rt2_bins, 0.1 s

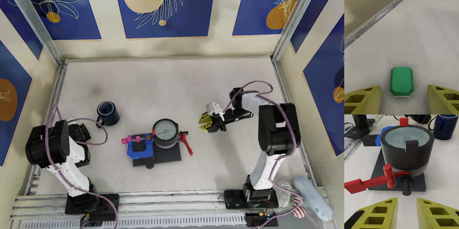R 275 -128 124, -13 93 -35, 99 13 -1, 17. L 326 434 19, 75 45 -49, 52 -85 1, 45. Camera -175 -7 977, 51 0 -86, -3 -100 -1

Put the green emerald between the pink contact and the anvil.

0 128 128 128 128 128 128 209 128 128 126 128 129 128 133
